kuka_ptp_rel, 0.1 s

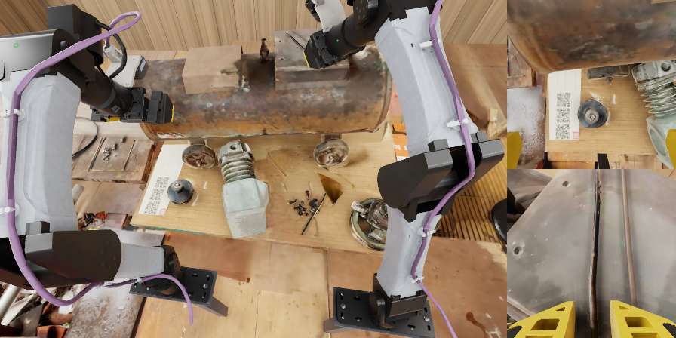R joints 19 117 142 -72 -13 -14, 459 -58 336, 55 43 -72, 61 -80 -1, 19. L joints 14 77 99 -83 6 10, 275 300 312, 49 1 -87, 4 -100 1, 93. Camera -90 -20 694, 54 14 -83, 14 -99 -7

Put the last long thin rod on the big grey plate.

R: PTP_REL {A1 0.27, A2 -1.60, A3 -1.06, A4 0.49, A5 0.52, A6 0.94}
R: GRIP(18.8)
